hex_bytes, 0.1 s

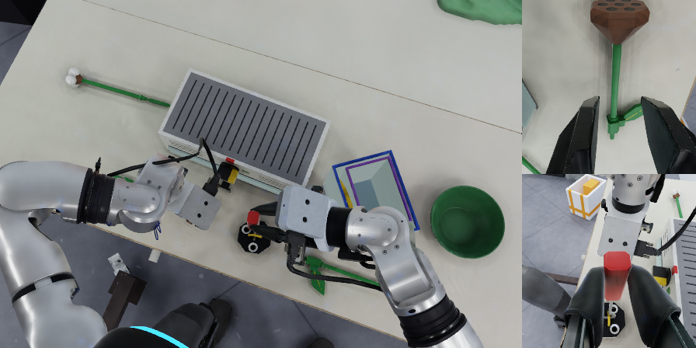R -5 638 112, -89 42 16, 17 0 99, 17. L -159 779 172, -17 98 6, -45 -2 -89, 30. Camera 827, 0 96 26, 100 0 0

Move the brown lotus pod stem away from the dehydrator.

800800800800800800FFF8057FF7FC7FE808806A20
